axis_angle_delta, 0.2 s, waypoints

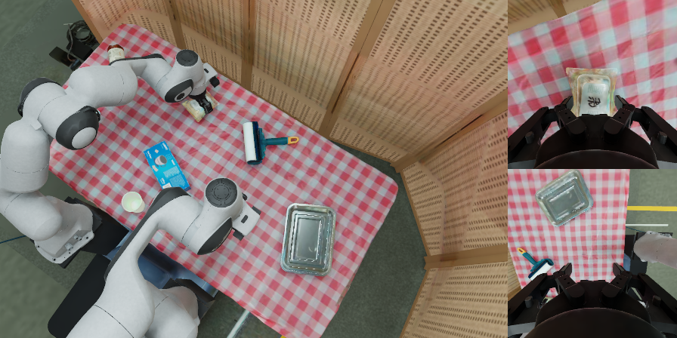R 327 -248 306, -1 0 -100, -100 -2 1, 85. L 646 167 38, -1 0 -100, -21 -98 0, 85. Camera 219 -420 1451, 23 17 -96, 60 -80 0

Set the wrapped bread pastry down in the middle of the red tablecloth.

left position: 0.6 0.1 -0.9; rotation: -0.20 -0.30 -0.93 1.2
